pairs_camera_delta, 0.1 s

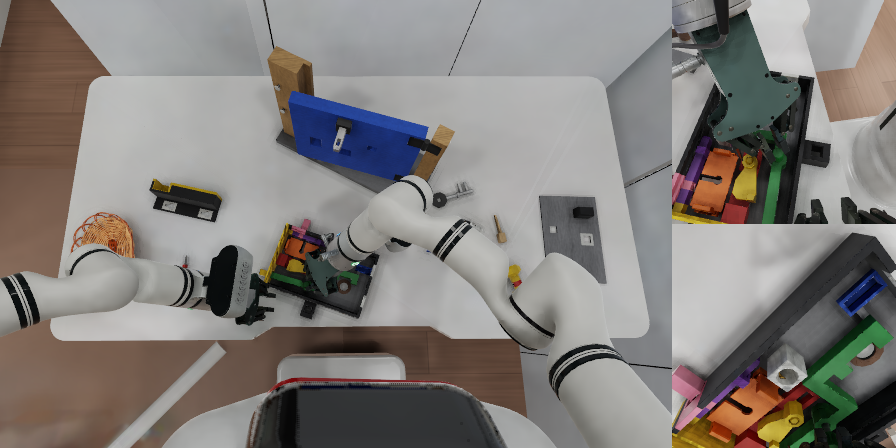R -50 114 823, -44 44 78, 44 86 -24, 12. L -128 145 781, 49 26 83, -8 96 -26, 19. Camera 872, 1 -25 -97

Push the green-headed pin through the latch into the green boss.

R: position x=+1 y=-1 z=+0 rotation rx=+0.0 ry=+0.0 rz=+0.1 grip=-12 | L: rotation rx=+0.0 ry=-0.1 rz=+0.0 grip=-1
